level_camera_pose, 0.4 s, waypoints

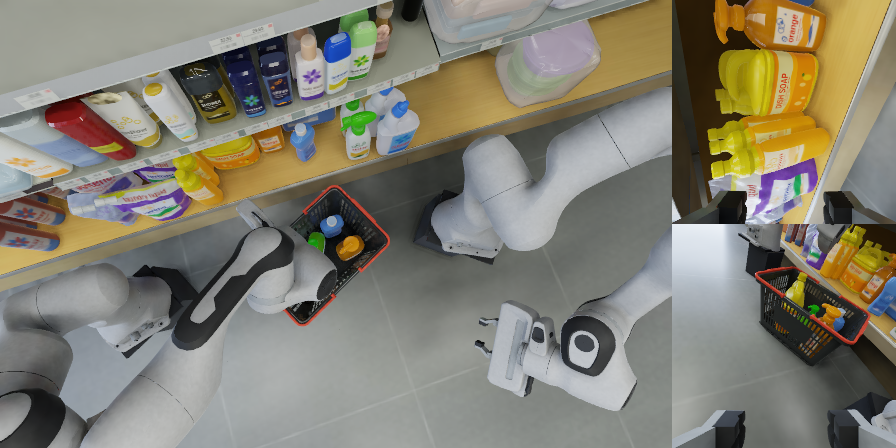R 358 897 -106, -67 67 31, 13 -31 94, 45. L -207 849 169, -68 47 57, 28 88 -40, 44. Camera 1062, 0 98 18, 100 0 0
R589724224433567531513469594045 L448712292432547557528588460044

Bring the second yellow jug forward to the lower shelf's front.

R589724224433567532514468594046 L442710306420539546485561422045
